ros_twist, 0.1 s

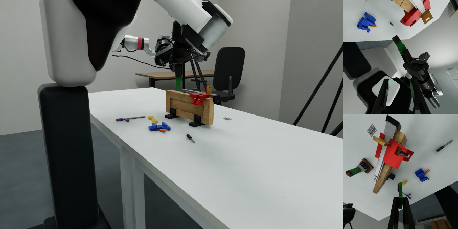R 287 6 234, 16 12 -98, -79 -58 -20, 7. L 297 115 281, -21 -88 -42, 77 -41 48, 40. Camera -296 -916 328, 49 83 -25, 86 -51 0

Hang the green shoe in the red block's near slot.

right_twist: {linear: {x: 0.127, y: -0.105, z: 0.010}, angular: {x: -0.41, y: 0.18, z: -0.86}}
right_gripper: {position: 0.000}
left_twist: {linear: {x: 0.058, y: -0.196, z: -0.104}, angular: {x: -0.17, y: -0.80, z: -0.14}}
left_gripper: {position: 0.039}
